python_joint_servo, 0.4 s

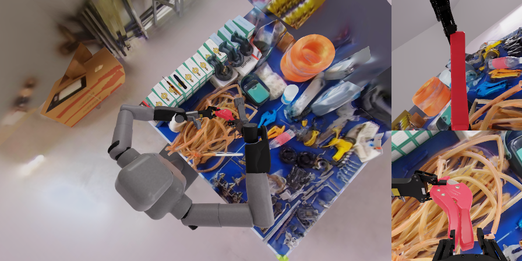R joints 118 39 -113 -86 101 63 12, 510 -103 321, 25 28 -93, 75 -67 0, 34. L joints -39 42 74 -94 -11 -4 17, 527 3 207, 76 -65 -4, -51 -55 -66, 20. Camera 231 -52 1217, 10 9 -99, 65 -76 0
right.servo_j([2.060, 0.672, -1.978, -1.508, 1.755, 1.103, 0.210])
right.gripper.move(0.034)
left.servo_j([-0.681, 0.735, 1.297, -1.646, -0.193, -0.068, 0.304])
left.gripper.move(0.020)

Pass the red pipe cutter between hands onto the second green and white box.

right.servo_j([2.116, 0.729, -1.969, -1.544, 1.759, 1.142, 0.223])
right.gripper.move(0.035)
left.servo_j([-0.681, 0.733, 1.295, -1.642, -0.192, -0.074, 0.307])
left.gripper.move(0.000)
